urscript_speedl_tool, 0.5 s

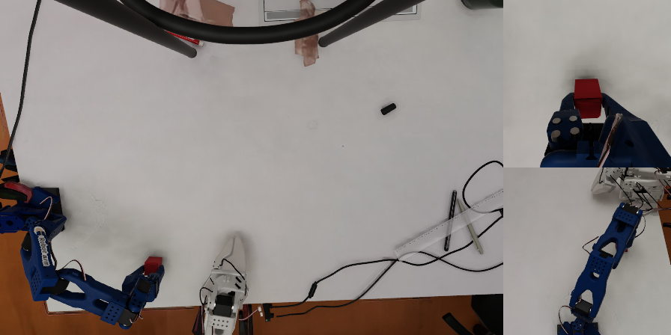R -221 722 -425, -5 100 3, -100 -5 8, 29. Camera 758, 0 97 -26, 100 0 0

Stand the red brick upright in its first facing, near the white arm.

speedl(in_tool([0.002, -0.001, -0.001, -0.01, -0.01, -0.01]), a=5)
rq_move(255)
